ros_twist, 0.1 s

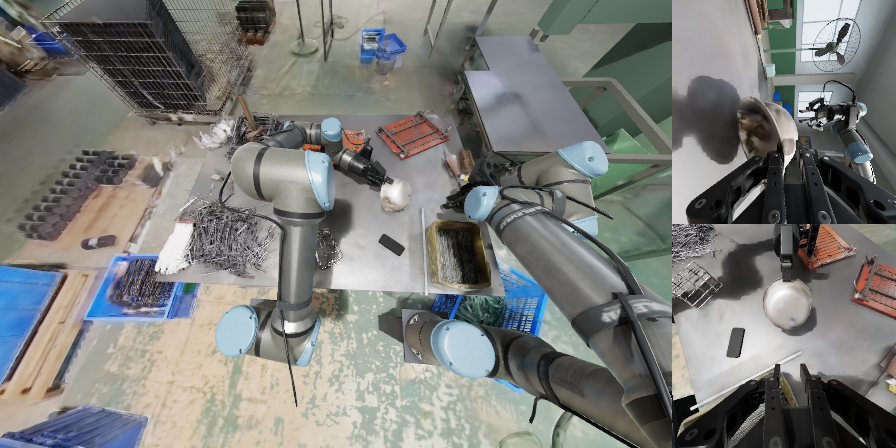R 429 -343 167, 22 39 -89, 87 -50 -1, 33. L 537 -152 122, -50 -86 -7, -4 -6 100, 23. Camera 66 6 753, 41 6 -91, 6 -100 -4

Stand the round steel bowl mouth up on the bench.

right_twist: {linear: {x: 0.000, y: 0.000, z: 0.000}, angular: {x: 0.00, y: 0.00, z: 0.00}}
right_gripper: {position: 0.032}
left_twist: {linear: {x: -0.006, y: -0.010, z: 0.004}, angular: {x: 0.00, y: 0.00, z: 0.00}}
left_gripper: {position: 0.022}
